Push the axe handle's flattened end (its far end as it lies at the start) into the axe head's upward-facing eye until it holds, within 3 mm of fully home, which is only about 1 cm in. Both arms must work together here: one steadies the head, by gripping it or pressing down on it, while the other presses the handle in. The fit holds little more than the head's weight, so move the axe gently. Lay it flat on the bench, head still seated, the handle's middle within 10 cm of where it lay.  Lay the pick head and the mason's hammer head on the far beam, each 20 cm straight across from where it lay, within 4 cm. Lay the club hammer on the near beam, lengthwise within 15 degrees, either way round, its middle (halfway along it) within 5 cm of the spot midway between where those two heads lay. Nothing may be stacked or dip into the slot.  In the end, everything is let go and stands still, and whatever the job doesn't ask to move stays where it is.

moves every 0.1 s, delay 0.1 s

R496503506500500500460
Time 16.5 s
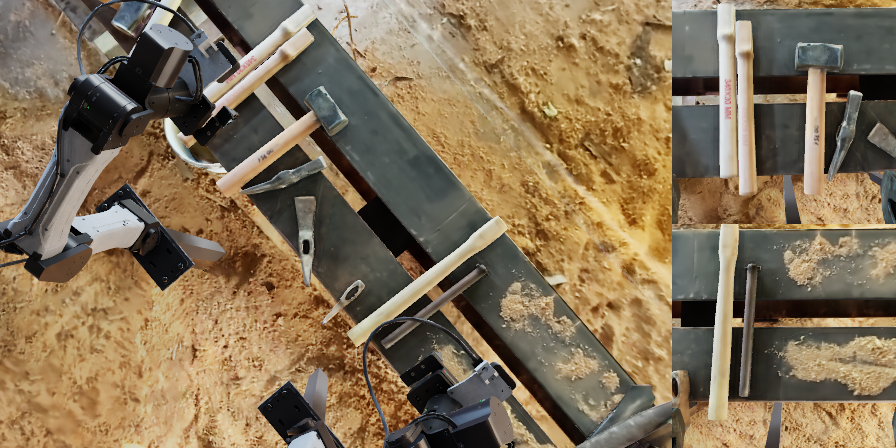C585 R545766210535589531567499426098 L452765320539587529565496424099

R493506512501500499460
R486512522501501499478
R481514528502502497500
R482511528503504496500
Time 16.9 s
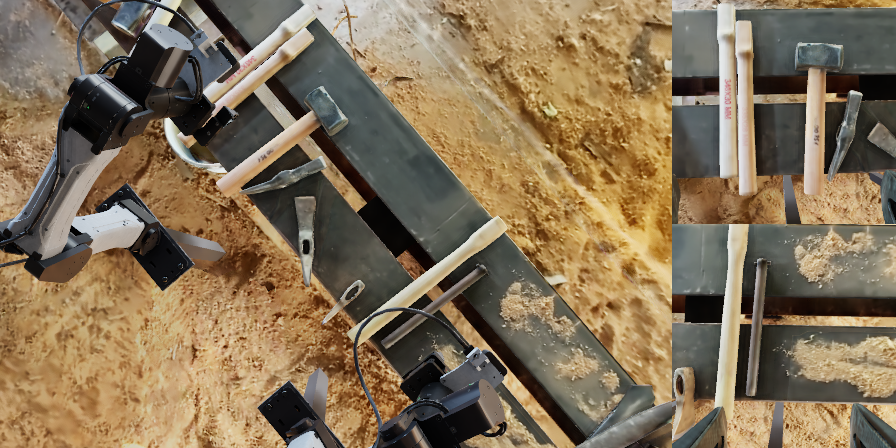C585 R541769215533589531570499428058 L452765320539587529565496424099

R485510528504506495500
R487510529504507495500
R486512532504507495500
R485513533505507495500
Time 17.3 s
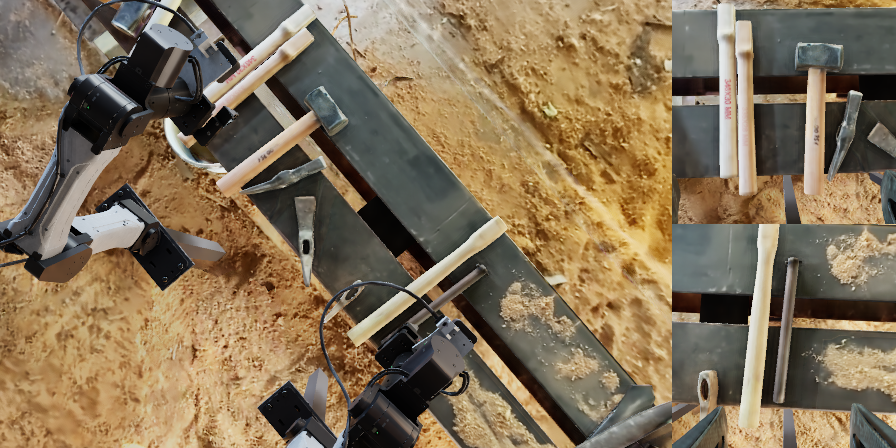C585 R532776227534588532571498430058 L452765320539587529565496424099

R486512533505508495500
R487512533506508495500
R487511534506508495500
R487515536505508496500
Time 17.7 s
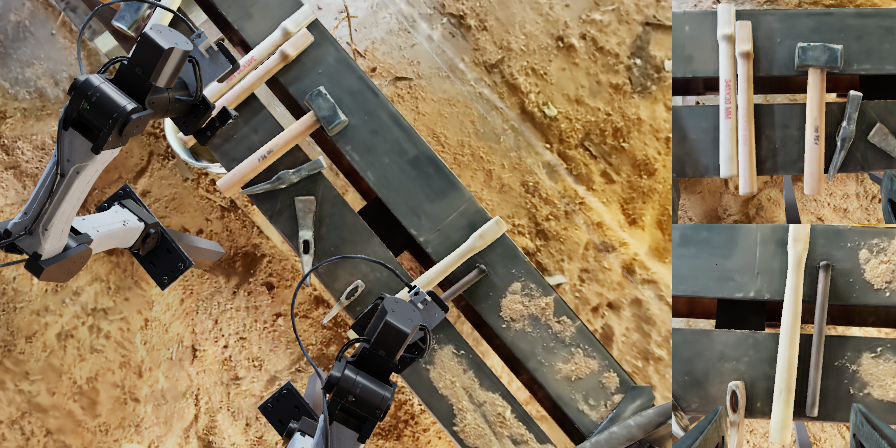C585 R525780236536587534571498430058 L452765320539587529565496424099

R487516537504508496500
R487516536504508496500
R486516536505508495500
R486516535505507495500
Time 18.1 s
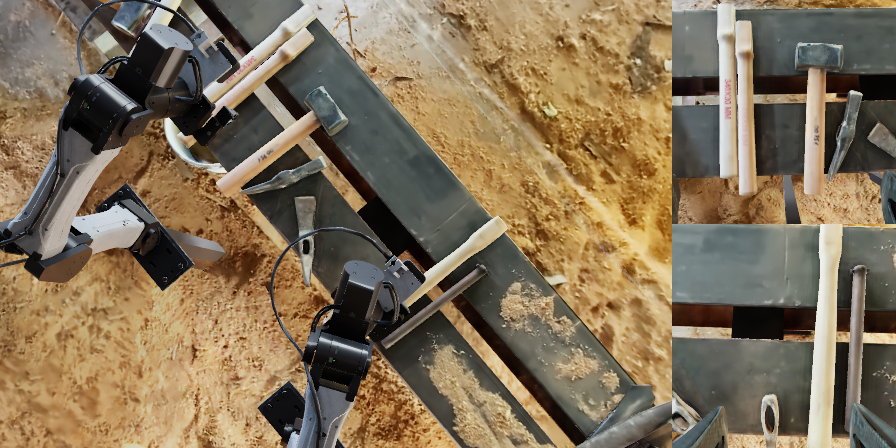C585 R517787249539585535569498428058 L452765320539587529565496424099

R485516536505507495500
R486516536504507496500
R485516536504507496500
R485514537505506495500
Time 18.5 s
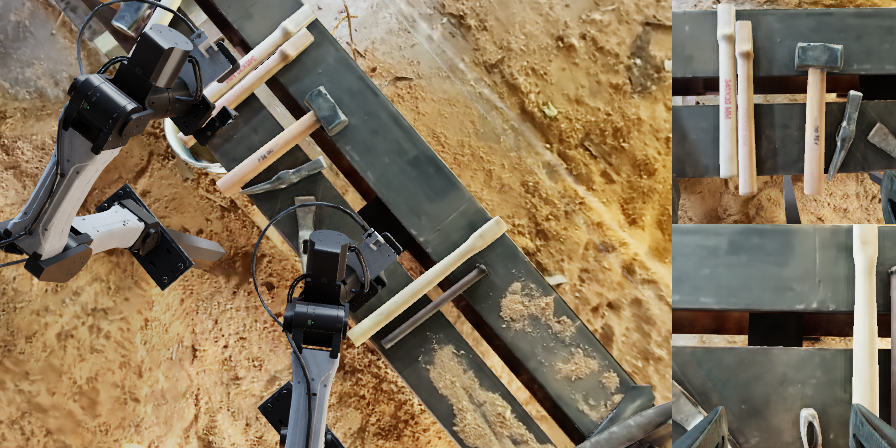C585 R509795260541584534568496427058 L452765320539587529565496424099

R484509539507506495500
R484506540508506495500
R484506541508506495500
R484508540507505495500
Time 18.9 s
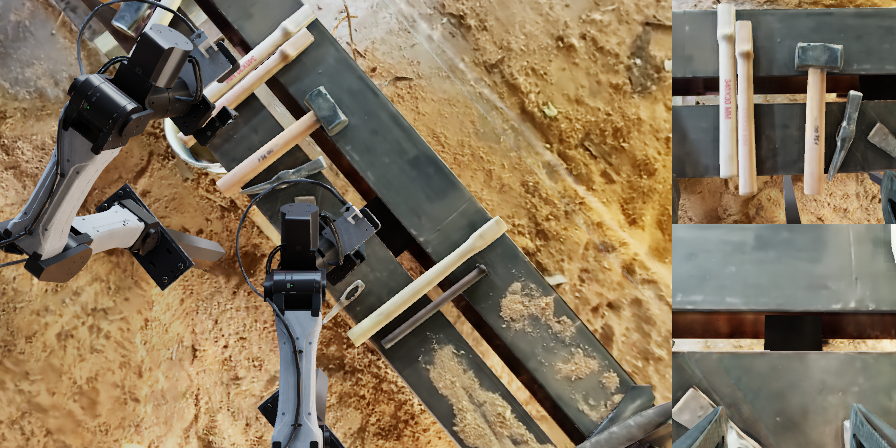C585 R503801269544583535567496426058 L452765320539587529565496424099

R484510540506505495500
R483510539506505495500
R483510539506505495500
R482510538506505495500
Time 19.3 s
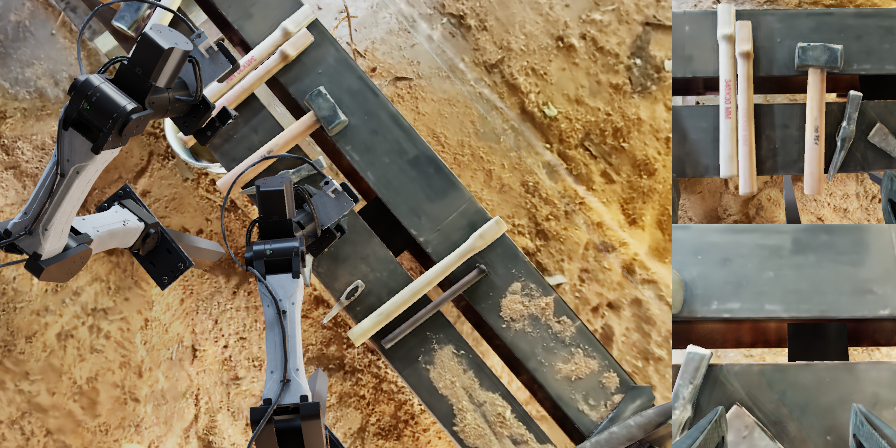C585 R496807281546580537566496425058 L452765320539587529565496424099

R482511538505505495500
R482512538505505495500
R482513537504504495500
R483514535504504495500
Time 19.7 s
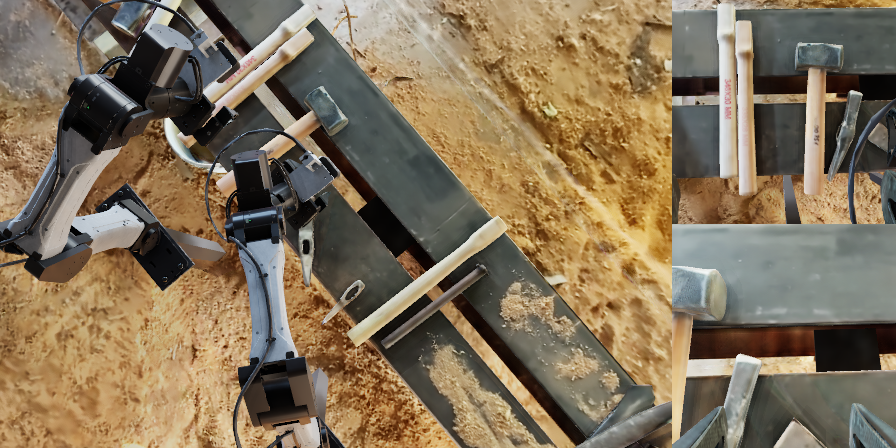C585 R487813295549578540565498424058 L452765320539587529565496424099

R483514534503504495500
R483514532503504495500
R489510520501504495500
R491510515500503495500
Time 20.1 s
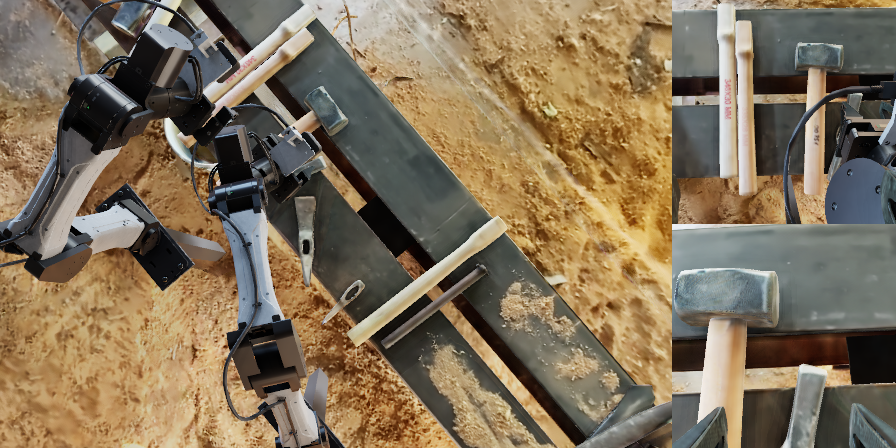C585 R481817306550575542564500423058 L452765320539587529565496424099

R494509512499503495500
R494509515500503495500
R494511512499503495500
R495511507498503495500
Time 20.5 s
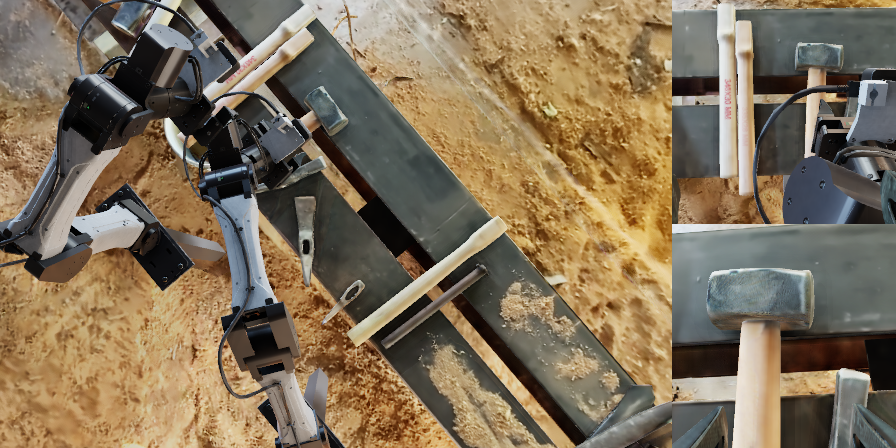C585 R477820312551574544563502423058 L452765320539587529565496424099

R496508504497503495500
R498506502498503495500
R499505502498502495500
R500507500497502495500
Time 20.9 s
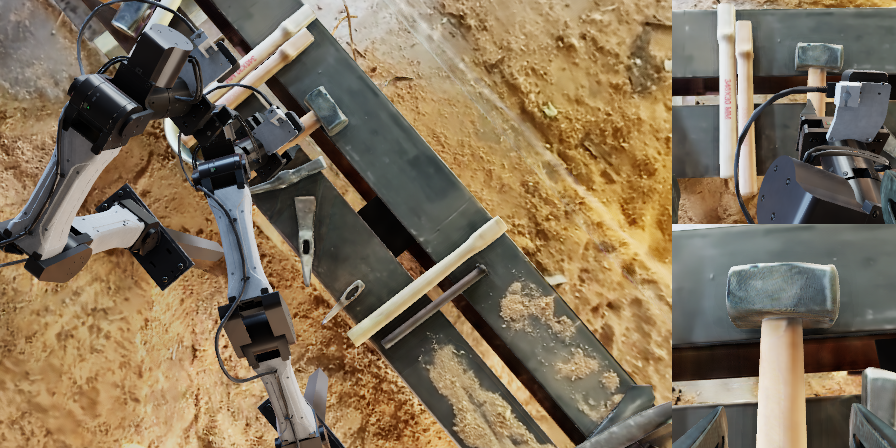C585 R475821316552573543563501422058 L452765320539587529565496424099

R499507502498502495500
R499508502498502495500
R500507499497502496500
R501506497497502496500
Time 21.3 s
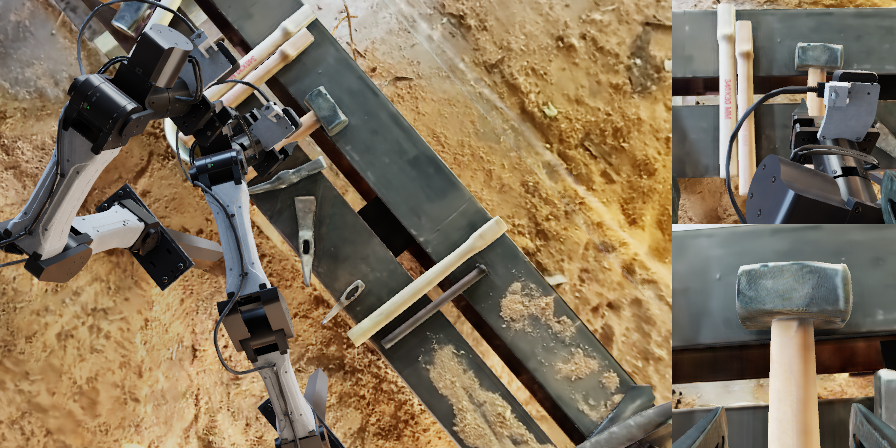C585 R474823318553573543562501422058 L452765320539587529565496424099

R502504495497502496500
R503504495498502496500
R503504496498501496500
R502504496498501496500
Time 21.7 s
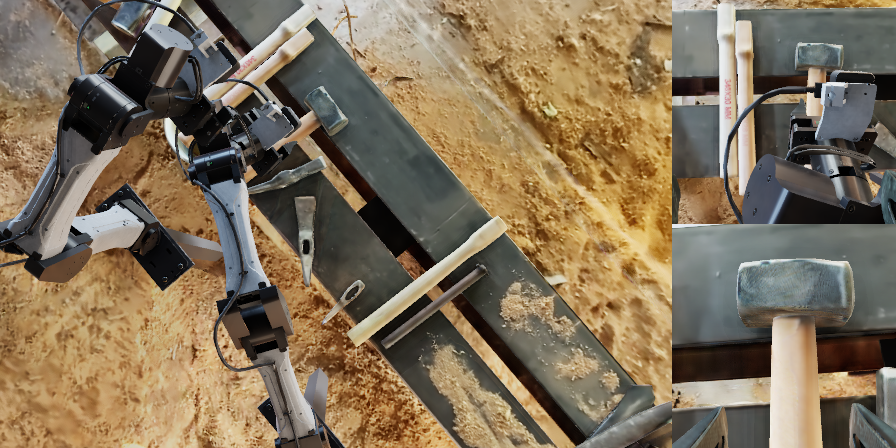C585 R474823318554573543562500422058 L452765320539587529565496424099

R502504496498501496500
R501504497498501497500
R501502499
hold
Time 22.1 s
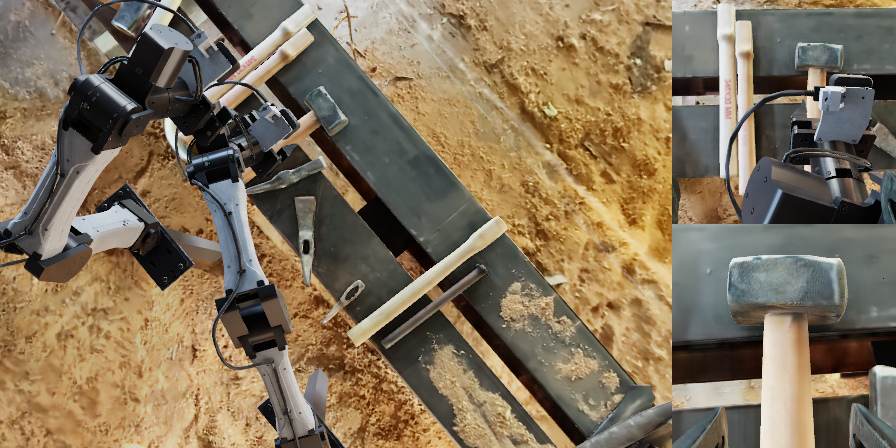C585 R474824317556572541561497421058 L452765320539587529565496424099

R501497500
R500497501
R500498501
R500497501
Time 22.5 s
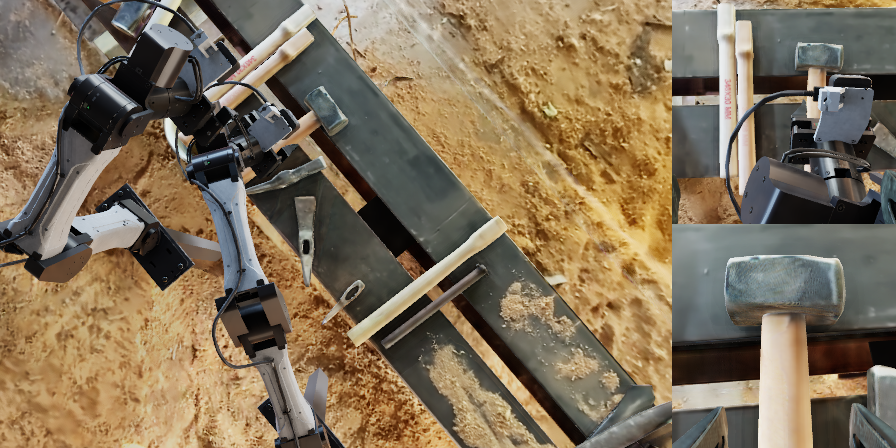C585 R474824317557572540561496421058 L452765320539587529565496424099

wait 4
R504504503
R507509505
R514519511
R519528517
R519529515
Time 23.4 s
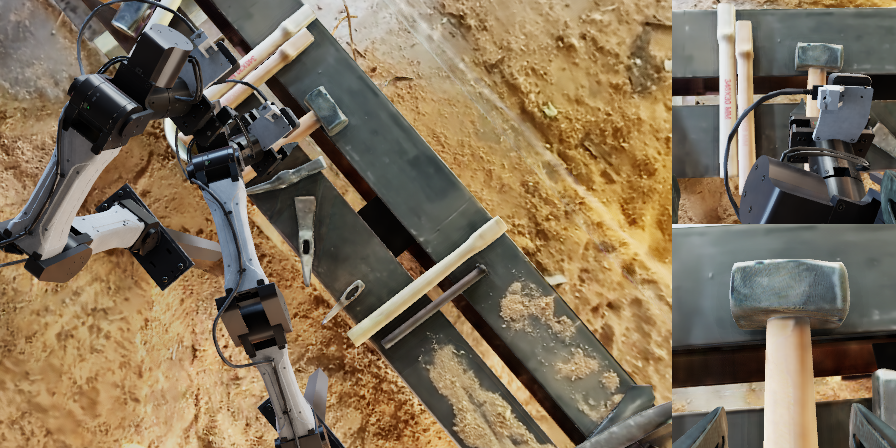C585 R475826319557571541561497421058 L452765320539587529565496424099

R520529516
R514521516
R510518517502497502500
R507515514501497502500
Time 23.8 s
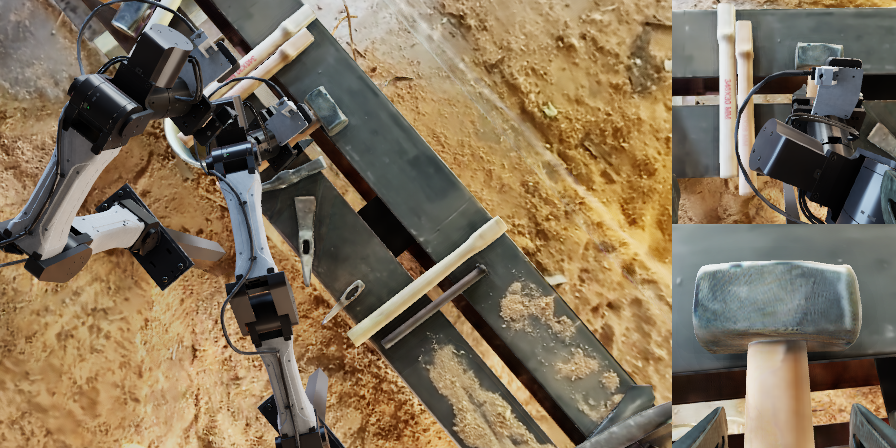C585 R482834322558571540560495420058 L452765320539587529565496424099

R507515512501497502500
R506514511501498502500
R505513510501498503500
R505513509500498503500
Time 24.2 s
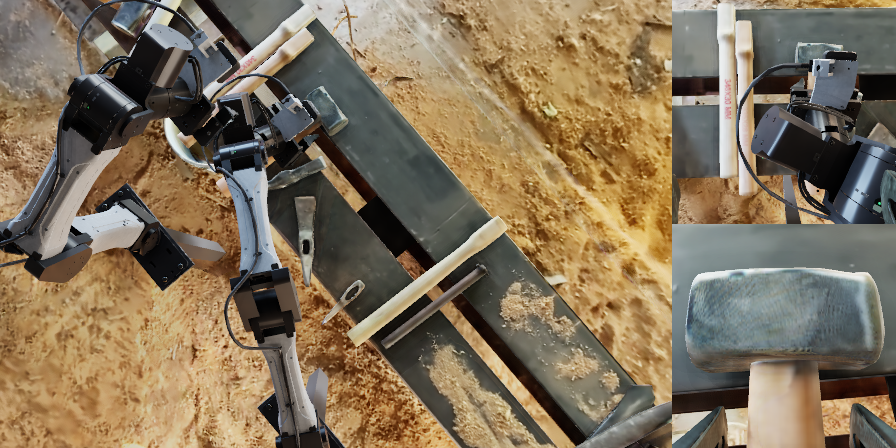C585 R483836324558571540560496420058 L452765320539587529565496424098

R505512509500498502500
R505512509
R505512508
R504511507
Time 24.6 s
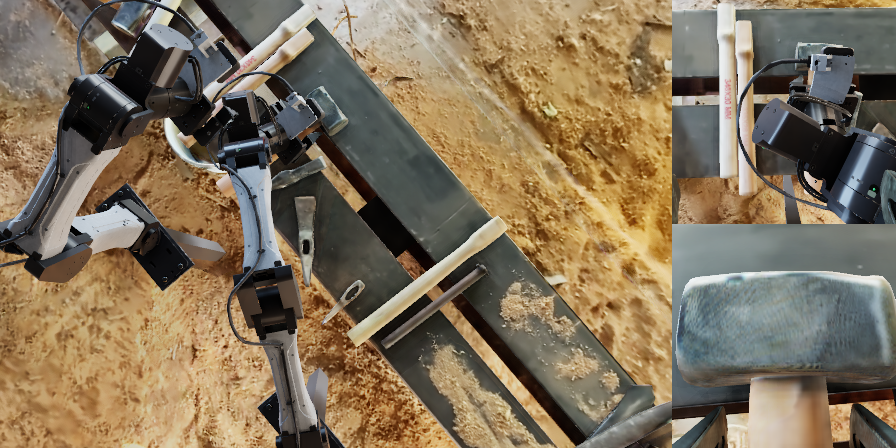C585 R485838325558571540560496420058 L452765320539587529565496424098

R503508506500498502500
R501506506500498503500
R500505505500498503500
R500505504500498502500
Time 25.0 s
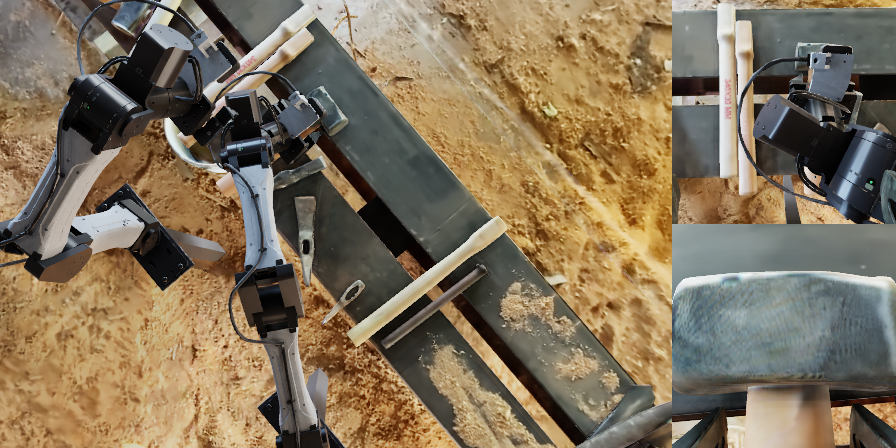C585 R486839326558571540560496420058 L452765320539587529565496424098

R501508502
R501508502
R501507501
R500506500499500501460
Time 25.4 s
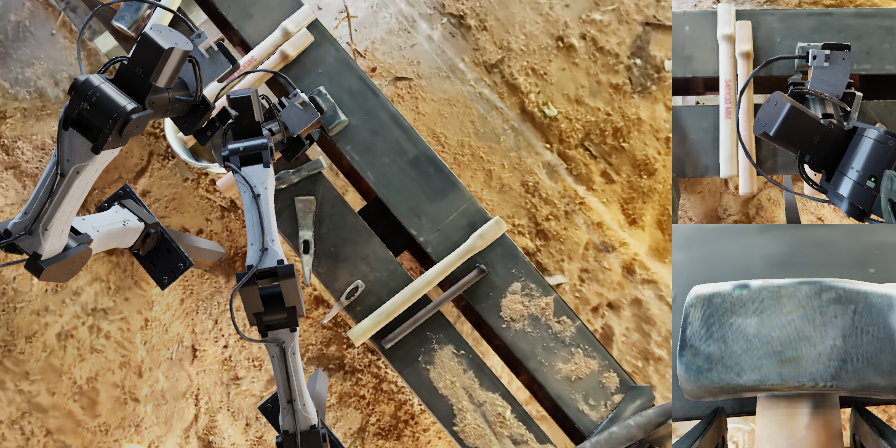C585 R486839327557571541561497421058 L452765320539587529565496424098

R499503500500500501460
R499500500501500500461
R497499502501500501468
R498499502501500501468
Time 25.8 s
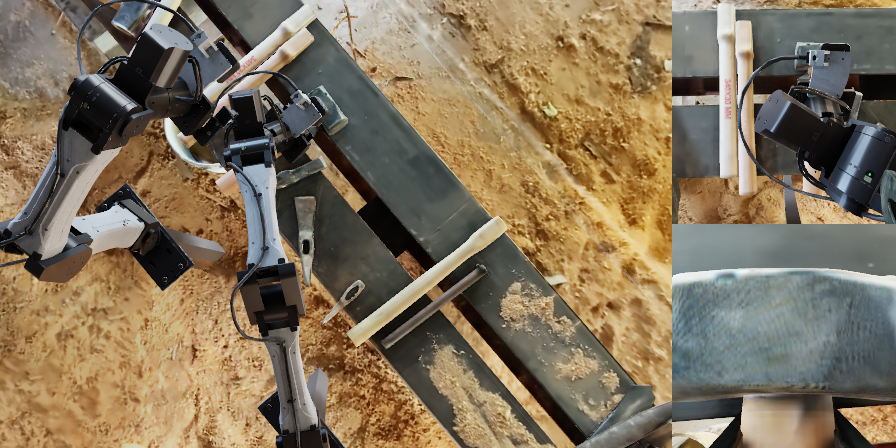C585 R486841326557572540561495421033 L452765320539587529565496424098

R498499502501500502468
R497499502
R498499502
R498499502
R498499502
R498499501
R499499501
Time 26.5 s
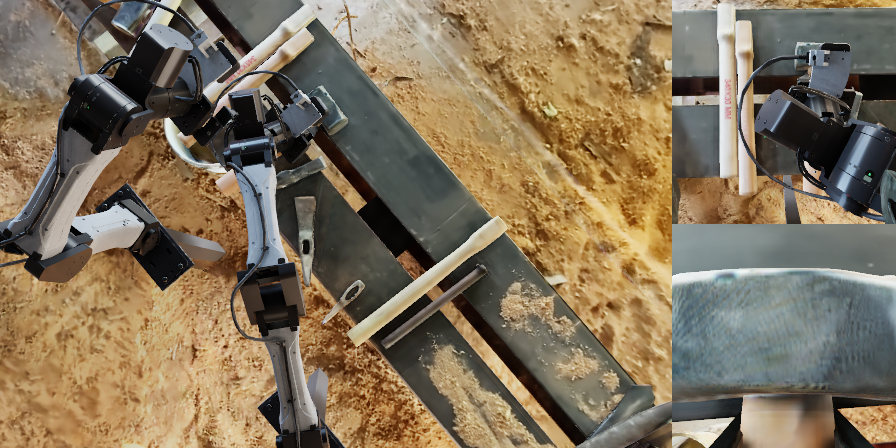C585 R486841326557572540561495421033 L452765320539587529565496424098

R499499501
R499499501
R499499501
R499499501
R499499501
R499499501
R499499501
R499495501
R499491501
R499479501503500500490
R499467501505500500490
R501454499506498500490
R503441496508497500490
R509432489508493500490
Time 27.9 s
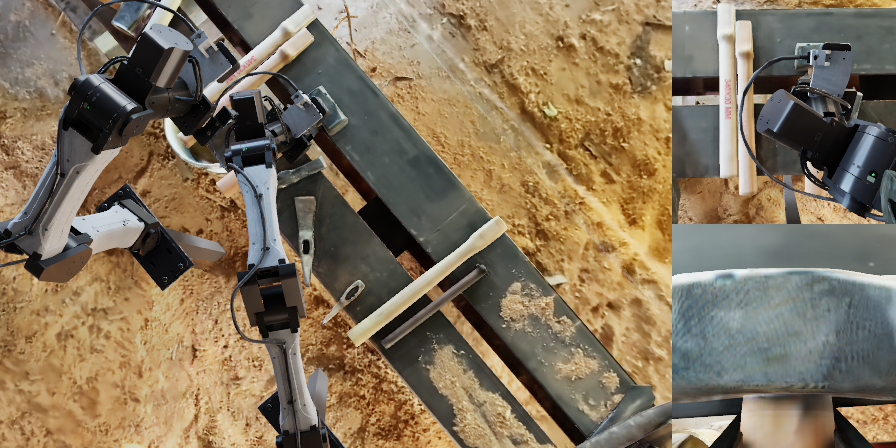C585 R486840326555573541563496422033 L452765320539587529565496424098

R516423484509491498490
R516424492511493496490
R517425505514497493490
R518427518517501491490
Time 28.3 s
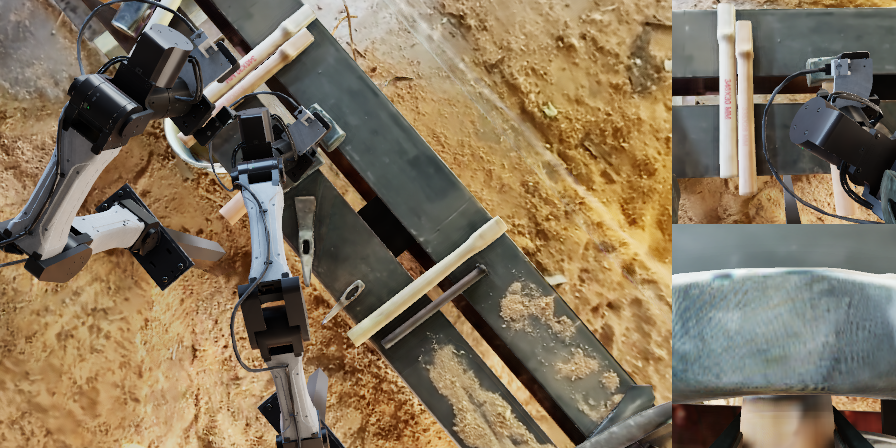C585 R485839316544580540571497429033 L452765320539587529565496424098

R518427520518503490490
R517427519518503490490
R517427520518503490490
R517428519518504490490
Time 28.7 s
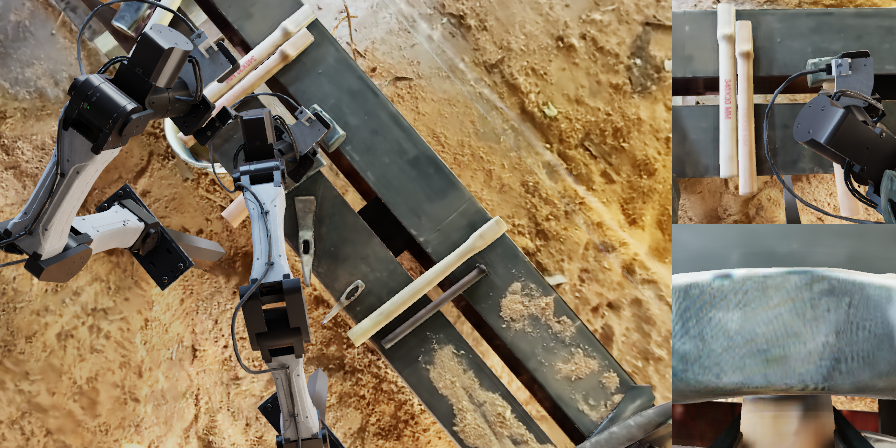C585 R485839316543581541572496431033 L452765320539587529565496424098

R517428518518505491490
R516430517518506491490
R515431515518505492490
R519431504516500492490 L502506498499501501460
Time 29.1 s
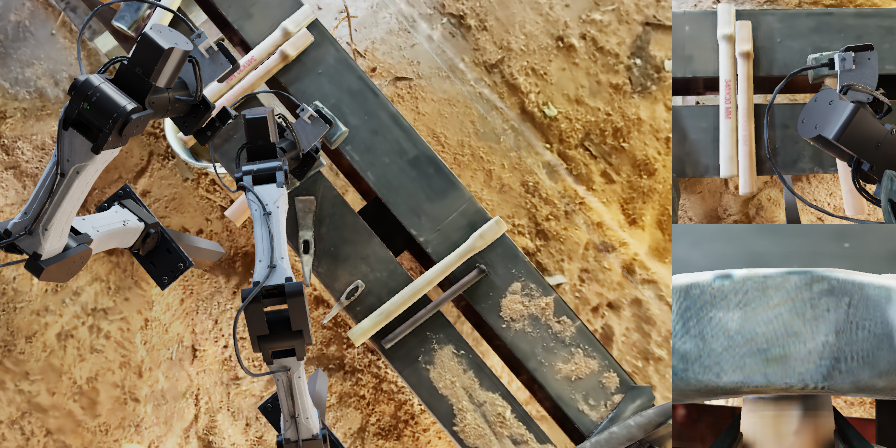C585 R486834317543579543573497432033 L452765320539587529565496424098

R525436490513494492490 L505511495499502503460
R526451483508494492490 L505513495498502503466
R528465479505492494490 L510520492498503505487
R525475482504489496490 L512527490497503506493
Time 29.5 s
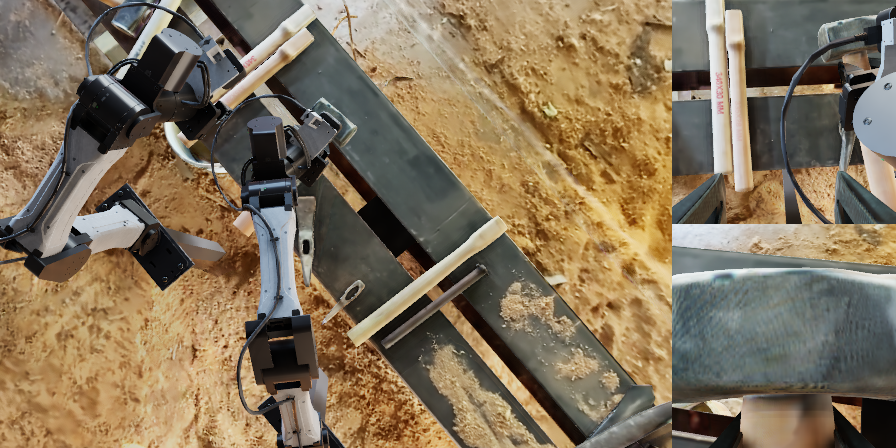C585 R492817313543573553577501437033 L453769318537589526563496423051

R517483482503487497490 L514532488497504507500
R514486481503485498490 L514534489497503508500
R512485484506484499490 L515533490498503508500
R512483486508483500490 L517536489497503509500
